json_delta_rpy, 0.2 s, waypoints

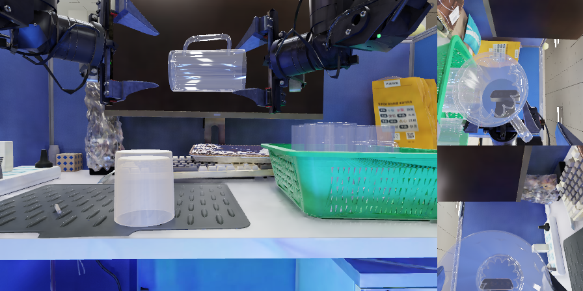R 482 -35 237, 69 72 -6, -5 -3 -100, 75. L 437 112 246, 67 -74 -2, 3 0 100, 88. Camera -29 -2 119, 100 0 -4, 0 -100 1

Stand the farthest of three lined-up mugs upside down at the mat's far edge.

{"right": {"position": {"x": 0.1, "y": -0.2, "z": 6.8}, "rotation": {"roll": 0.7, "pitch": -0.9, "yaw": -0.1}, "grip": 0.65}, "left": {"position": {"x": 1.0, "y": 2.0, "z": 0.2}, "rotation": {"roll": -0.2, "pitch": -0.1, "yaw": 0.2}}}
